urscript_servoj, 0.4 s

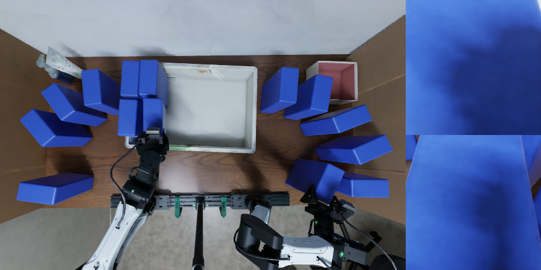R joints -102 61 45 -51 -56 -63, 92 -486 208, 76 -39 -52, -46 -89 1, 93. L joints -25 63 44 -15 -26 -5, 340 178 223, 85 10 -51, 1 -98 -17, 68. Camera 289 -12 867, 6 0 -100, -1 -100 0
servoj([-1.7767, 1.0650, 0.7854, -0.8885, -0.9732, -1.1059]) # right
rq_move(0) # right
servoj([-0.4421, 1.1068, 0.7647, -0.2583, -0.4510, -0.0958]) # left
rq_move(70) # left

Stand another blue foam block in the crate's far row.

servoj([-1.7676, 1.0586, 0.7515, -0.8794, -0.9634, -1.0908]) # right
rq_move(102) # right
servoj([-0.4369, 1.1186, 0.7166, -0.2181, -0.4291, -0.0693]) # left
rq_move(102) # left
